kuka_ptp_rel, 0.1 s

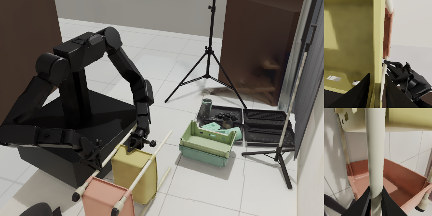R joints 2 53 20 -113 12 48 35, 436 -304 296, 52 10 -85, 84 10 53, 14. L joints 28 -13 -64 73 116 -4 -29, 489 -130 300, 13 -97 -18, 2 -18 98, 24. Torso joints 312. Base. Camera 1262 -1081 1403, -43 70 -56, 85 52 0

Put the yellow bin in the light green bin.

R: GRIP(0.0)
L: GRIP(21.6)
